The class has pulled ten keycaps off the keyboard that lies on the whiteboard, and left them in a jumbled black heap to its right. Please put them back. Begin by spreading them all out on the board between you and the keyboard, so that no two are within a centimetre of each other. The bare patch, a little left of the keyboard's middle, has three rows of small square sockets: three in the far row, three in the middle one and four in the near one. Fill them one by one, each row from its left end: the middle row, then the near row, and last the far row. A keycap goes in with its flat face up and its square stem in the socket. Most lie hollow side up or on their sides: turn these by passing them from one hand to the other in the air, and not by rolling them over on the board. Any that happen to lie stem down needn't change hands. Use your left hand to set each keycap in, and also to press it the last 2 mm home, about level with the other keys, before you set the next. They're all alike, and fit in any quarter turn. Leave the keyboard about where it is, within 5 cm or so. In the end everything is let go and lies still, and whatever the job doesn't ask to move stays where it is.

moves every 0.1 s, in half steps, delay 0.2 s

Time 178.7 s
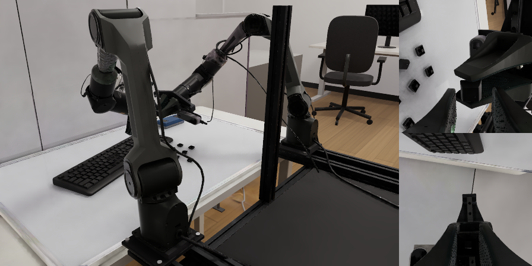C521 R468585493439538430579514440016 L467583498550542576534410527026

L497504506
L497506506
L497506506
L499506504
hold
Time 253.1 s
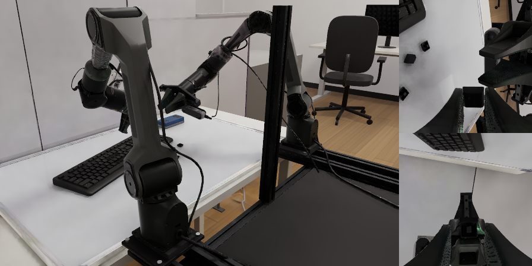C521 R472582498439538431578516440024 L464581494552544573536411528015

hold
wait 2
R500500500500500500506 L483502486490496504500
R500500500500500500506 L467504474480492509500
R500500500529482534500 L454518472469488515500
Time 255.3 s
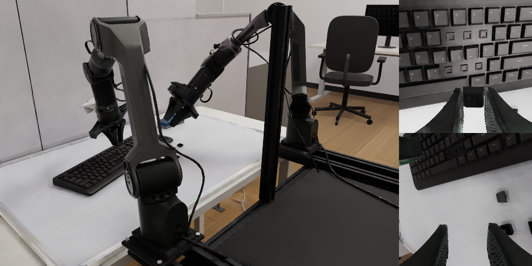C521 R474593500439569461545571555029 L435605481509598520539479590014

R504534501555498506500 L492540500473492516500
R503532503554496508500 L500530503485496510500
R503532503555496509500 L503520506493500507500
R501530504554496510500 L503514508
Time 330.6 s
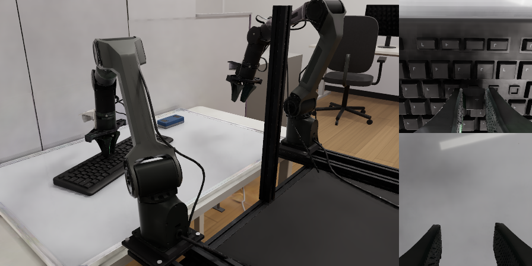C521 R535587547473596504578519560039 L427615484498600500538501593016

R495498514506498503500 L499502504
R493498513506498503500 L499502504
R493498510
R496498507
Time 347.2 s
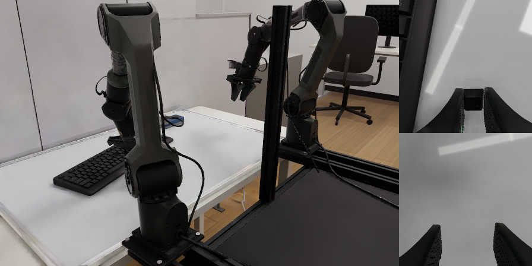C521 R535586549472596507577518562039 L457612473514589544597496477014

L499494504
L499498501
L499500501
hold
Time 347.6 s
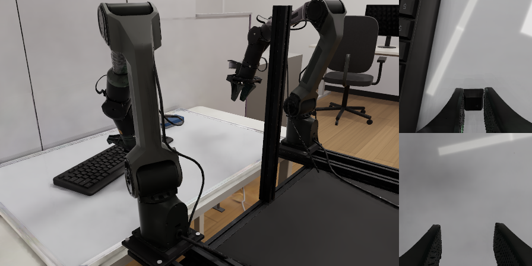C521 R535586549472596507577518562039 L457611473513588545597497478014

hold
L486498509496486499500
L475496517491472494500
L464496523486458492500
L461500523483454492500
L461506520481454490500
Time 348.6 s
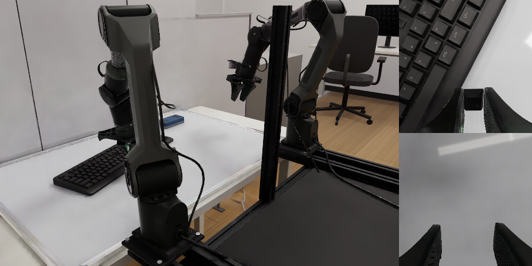C521 R535586549472596507577518562039 L447608479504592539599491512014

L465506516480454489500
L465506519481456490500
L465508519481456490500
L465508519481456490500
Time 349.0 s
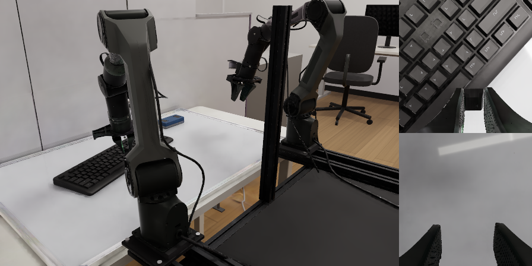C521 R535586549472596507577518562039 L441608482500595531592488537014

L465508519480456489500
L463506518480454489500
L462506516480454489500
L459506513480454492500
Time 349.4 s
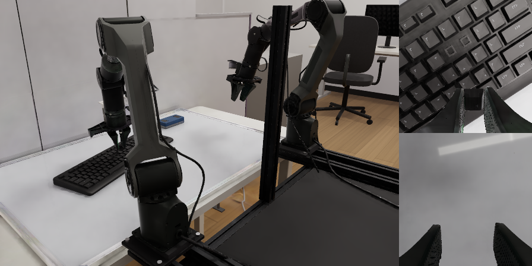C521 R535586549472596507577518562039 L436608485499598522579487560014

L459508513480454492500
L458510512480454492500
L459512513481454490500
L470512505484468493500
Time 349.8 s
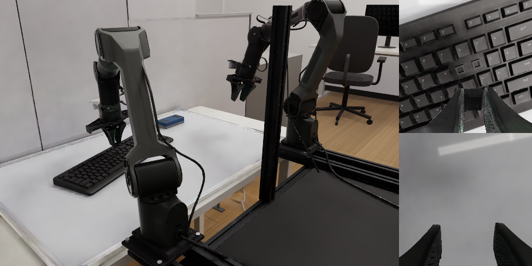C521 R535586549472596507577518562039 L431607489500599513562490578014

L480522500486470495500
L487528496484470493500
L489528495489474495500
L493524493491486497500
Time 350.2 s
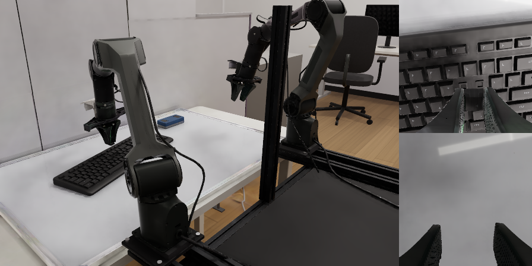C521 R535586549472596507577518562039 L427608491501600506545494589013

L497520492494494500500
L497520492
L497520492494500503500
L500524489494500503500
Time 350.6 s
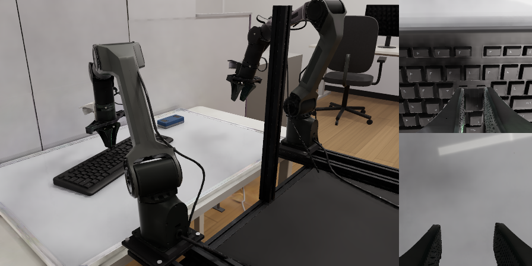C521 R535586549472596507577518562039 L427610491503600503538496592013

L503528489493500502500
L507528490493500502500
L506526494
L504524496
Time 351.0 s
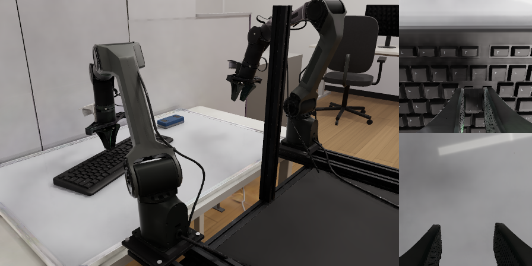C521 R535586549472596507577518562039 L427611489502600501538499592013

L501522496
L500520494
L499518496
L500516497
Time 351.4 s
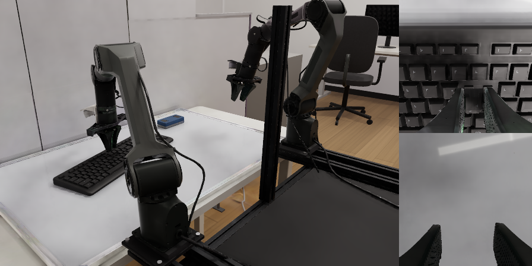C521 R535586549472596507577518562039 L428612489502600500538499592013

L500516497
L500514497
L500510497
L500504500
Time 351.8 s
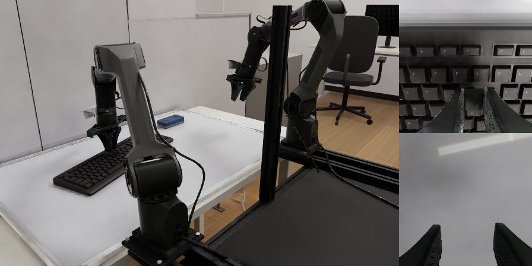C521 R535586549472596507577518562039 L428613489501600499538500592013

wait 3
L501502499500502500500
L504506496
L504508496499502501500
L504506496
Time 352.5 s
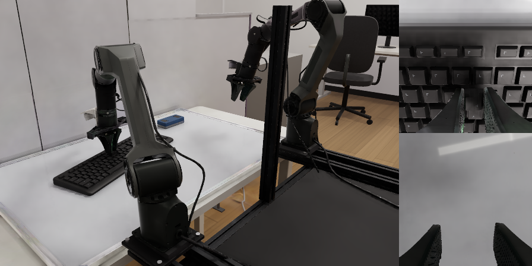C521 R535586549472596507577518562039 L428615488501600499538501592013

L504502499
L501502499500502500500
L501502499
L501502499500502503500
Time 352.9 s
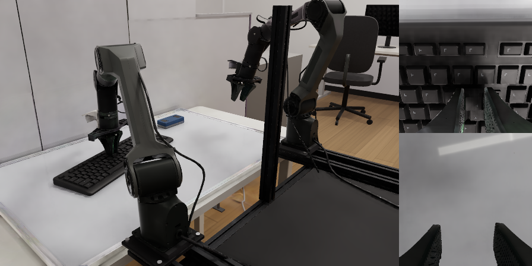C521 R535586549472596507577518562039 L428616488501600498539502592013

L503504497
L504504499
hold
hold
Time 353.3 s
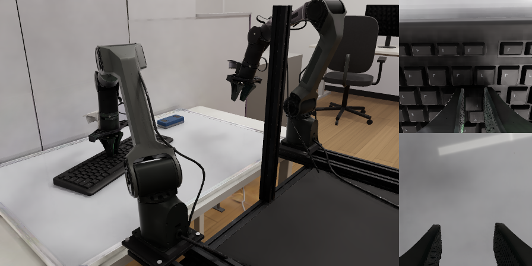C521 R535586549472596507577518562039 L429617488500600498540502592013

hold
hold
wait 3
L501498499499502499514
L501498499499502499508
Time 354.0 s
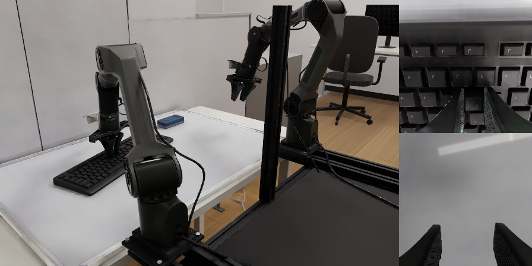C521 R535586549472596507577518562039 L429617488499600498540502592013

hold
hold
hold
hold
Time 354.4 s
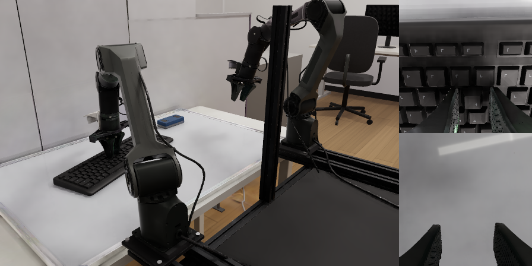C521 R535586549472596507577518562039 L429617488499600498540502592022

hold
L499490501501500501500
L499482501504500501500
L499482501
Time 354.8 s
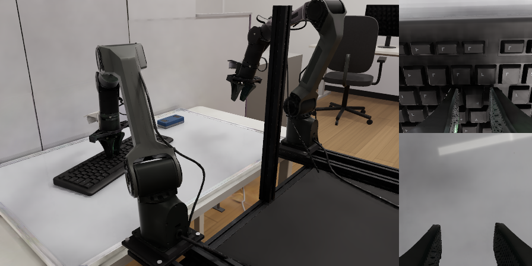C521 R535586549472596507577518562039 L429617487500600497541502591022

L499486501
L500494500
hold
hold
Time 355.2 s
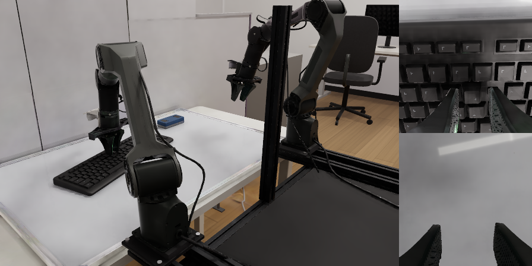C521 R535586549472596507577518562039 L429615488499600499541501591022

L499498499500498500478
L499498499500498500478
L500500497500498500492
L499500499
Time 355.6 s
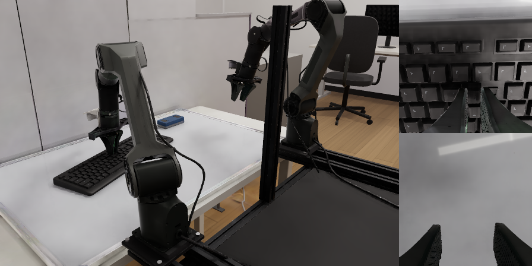C521 R535586549472596507577518562039 L429615488499600499541501591004

L500500500
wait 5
L500506500
L501512501499502499500
L503520497496502499500
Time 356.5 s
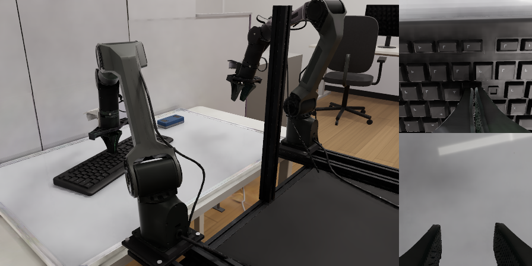C521 R535586549472596507577518562039 L429615488499600499540501591000

L504530490493502496500
L505540489490502496500
L505542486490502496500
L504536487491500497500
L505532489491500497500
L505532489493500496500
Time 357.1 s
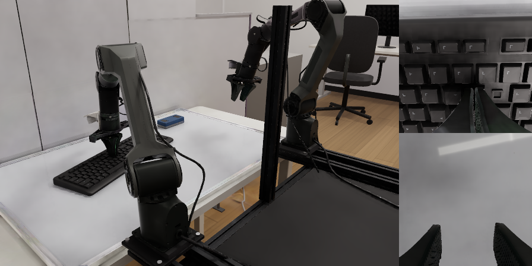C521 R535586549472596507577518562039 L429617487500600497541503591000

L504516496497502497500
L500500503500502500500
hold
L500504500
L500504500
L500504500
L500504500
L500504500
L500504500
L500504500
L500504500
L500504500
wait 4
L504520493496500499500
L504534487493500496500
L507542484490500496500
L508540483490500496500
L507538482490498496500
L508538483490498496500
L508538483490498496500
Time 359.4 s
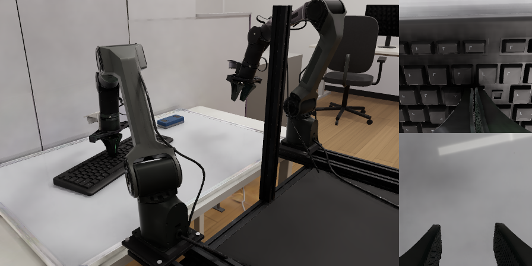C521 R535586549472596507577518562039 L429617487500600497541503591000

L507538482490500496500
L504516490497500497500
L501494501503500500500
hold
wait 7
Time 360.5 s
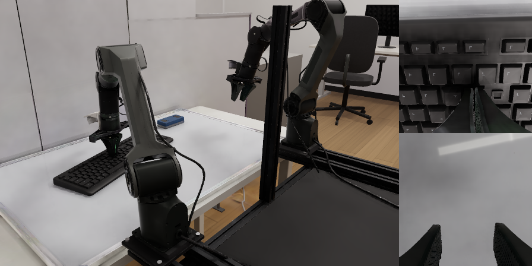C521 R535586549472596507577518562039 L429617487500600497541503591000

hold
hold
L514464503506510506527
L527428507511520511527
L551432519516528515518
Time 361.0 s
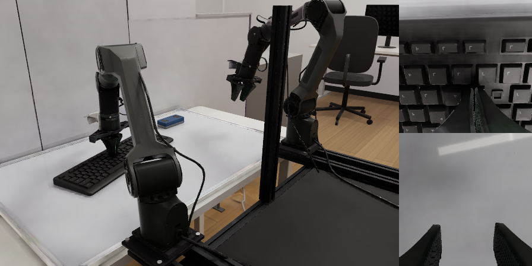C521 R535586549472596507577518562039 L429617487500600497541503591004

L567444534520530519500
L568466536519528518500
L571482536519528518500
L573488537520526517500
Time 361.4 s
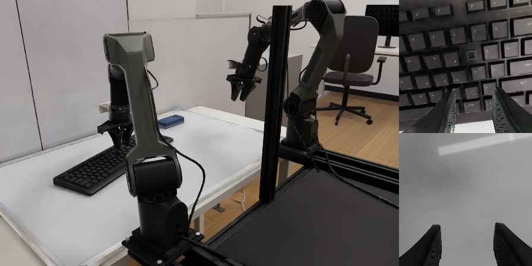C521 R535586549472596507577518562039 L438610489494600503553500585026

L568488539520524517500
L571488539521524515500
L573486540523526517500
L571486539521526515500
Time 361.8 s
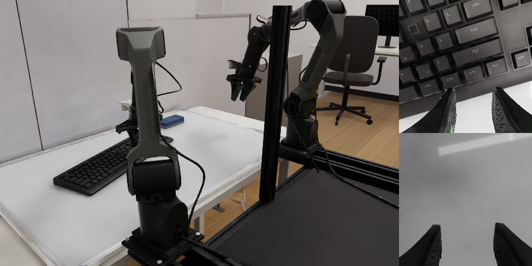C521 R535586549472596507577518562039 L450611493488599512565499576026

L574486541523526517500
L573488540521524515500
L566486539520522514500
L547486532516516510500
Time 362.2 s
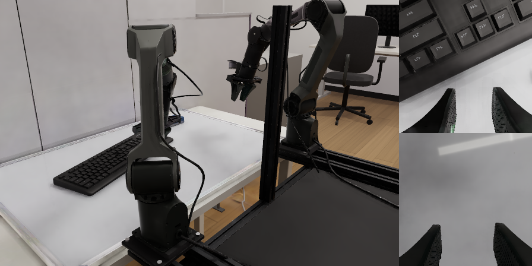C521 R535586549472596507577518562039 L462612498483596522576498565026

L534494531514512508500
L526502528513510507500
L523508528510510507500
L522510524507510504500
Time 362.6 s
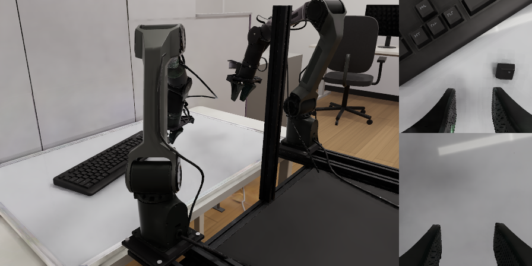C521 R535586549472596507577518562039 L470611502480593531582498558026

L519508521507508504500
L516504521507506504500
L516504521507506504500
L516504521506506503500
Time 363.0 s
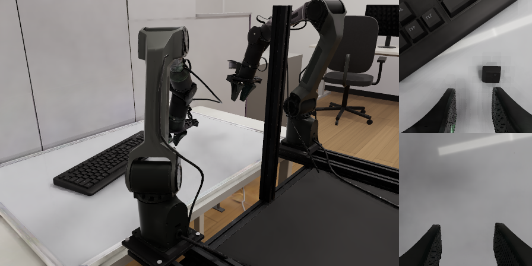C521 R535586549472596507577518562039 L472614505479592534584499554026

L517502520506506503500
L513498518506504503500
L509494517506504503500
L506490517506502500500
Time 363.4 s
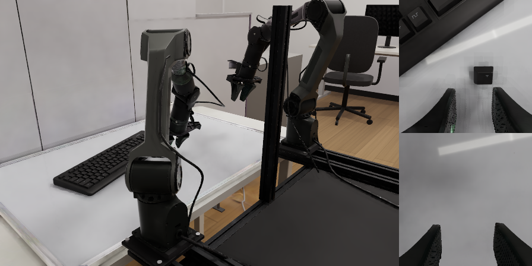C521 R535586549472596507577518562039 L474616506479591535585499552026

L504490515
L506490514
L504490513
L504490513
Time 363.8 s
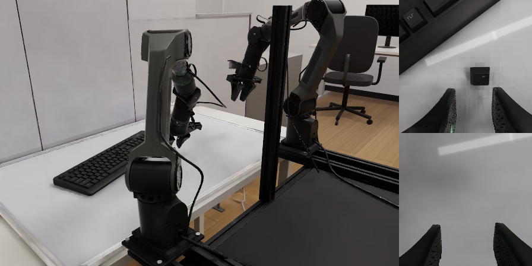C521 R535586549472596507577518562039 L474616506479591536586499551026

L503492511
L503494508
L501498504
hold
hold
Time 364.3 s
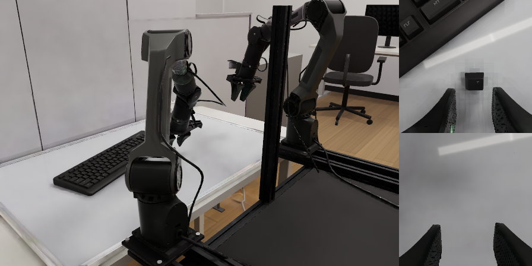C521 R535586549472596507577518562039 L475615508479590538586498551026

hold
L499508504503500503500
L497516506506500506500
L499520507506500506500
L499518501
L497520497500500503500
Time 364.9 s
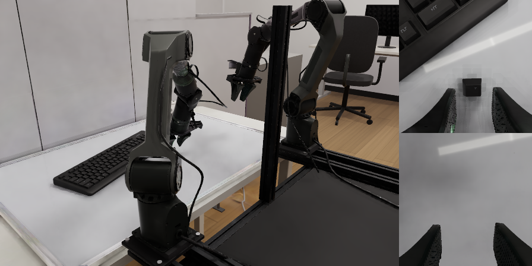C521 R535586549472596507577518562039 L475616510478589540586498551026

L494520497
L494522497
L494522497499500501500
L493516496
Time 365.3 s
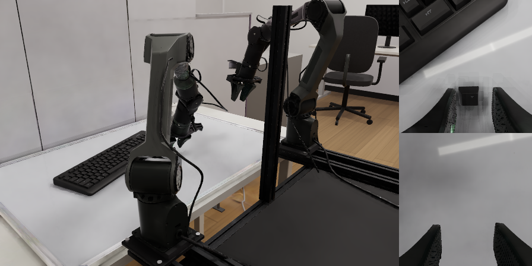C521 R535586549472596507577518562039 L475618511477588542586499551026

L493508496
L493506493
L493506493
L493506493
